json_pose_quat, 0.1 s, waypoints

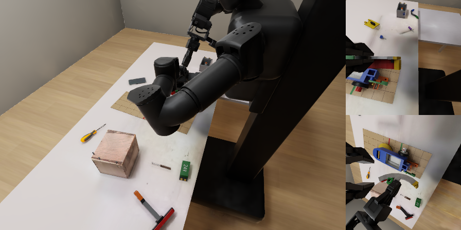R 255 -83 352, 23 50 -84, -35 84 41, 43. L 230 12 252, -10 -50 -86, -9 87 -49, 7. Camera 57 743 851, 21 -65 -73, -95 -31 0
{"right": {"position": [0.255, -0.083, 0.352], "rotation": [0.156, -0.144, 0.947, 0.240], "gripper": 0.043}, "left": {"position": [0.230, 0.012, 0.252], "rotation": [0.061, 0.032, -0.964, 0.258], "gripper": 0.007}}

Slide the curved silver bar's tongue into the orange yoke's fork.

{"right": {"position": [0.255, -0.082, 0.351], "rotation": [0.154, -0.143, 0.947, 0.242], "gripper": 0.044}, "left": {"position": [0.234, 0.013, 0.258], "rotation": [0.010, -0.107, -0.967, 0.231], "gripper": 0.000}}
